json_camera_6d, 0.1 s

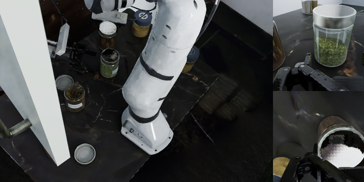R -129 -276 1196, -15 51 85, -99 -11 -11, 78. L -179 -122 1158, 90 23 38, 0 86 -52, 88. Camera 1004, 15 -50 -85
{"right": {"position": [-0.129, -0.276, 1.196], "rotation": [-0.041, 0.855, -0.516, -0.988, -0.111, -0.105], "gripper": 0.078}, "left": {"position": [-0.179, -0.122, 1.158], "rotation": [0.441, -0.465, -0.768, 0.003, 0.856, -0.516], "gripper": 0.088}}

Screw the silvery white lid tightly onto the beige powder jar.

{"right": {"position": [-0.129, -0.276, 1.196], "rotation": [-0.041, 0.855, -0.516, -0.988, -0.111, -0.106], "gripper": 0.042}, "left": {"position": [-0.179, -0.121, 1.158], "rotation": [0.442, -0.463, -0.769, -0.001, 0.856, -0.516], "gripper": 0.088}}
